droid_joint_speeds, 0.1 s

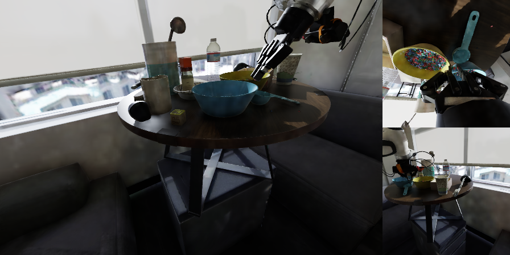R joints 1 -23 -5 -146 35 138 -77, 489 34 81, 34 39 -86, -77 64 -1, 26. Camera 218 463 171, 74 -48 -47, -58 -81 -7

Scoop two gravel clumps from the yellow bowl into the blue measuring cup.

[0.08, -0.12, -0.03, -0.17, 0.17, 0.13, 0.00, 1.00]
